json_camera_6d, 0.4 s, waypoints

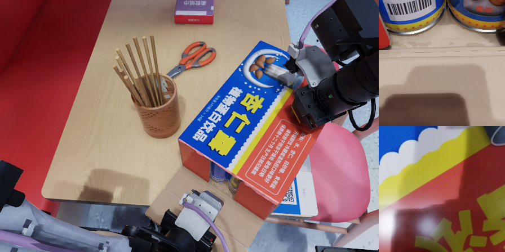R 216 -28 503, -9 22 97, 91 -38 17, 0. L 32 180 549, 50 -29 82, 81 49 -32, 0. Camera 581, -5 -51 -86
{"right": {"position": [0.216, -0.028, 0.503], "rotation": [-0.402, -0.902, 0.161, 0.911, -0.375, 0.170], "gripper": 0.000}, "left": {"position": [0.032, 0.180, 0.549], "rotation": [0.309, -0.824, -0.475, 0.811, 0.489, -0.321], "gripper": 0.000}}

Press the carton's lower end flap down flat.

{"right": {"position": [0.216, -0.028, 0.503], "rotation": [-0.402, -0.902, 0.161, 0.911, -0.375, 0.170], "gripper": 0.000}, "left": {"position": [0.031, 0.174, 0.543], "rotation": [0.276, -0.832, -0.481, 0.830, 0.458, -0.317], "gripper": 0.014}}
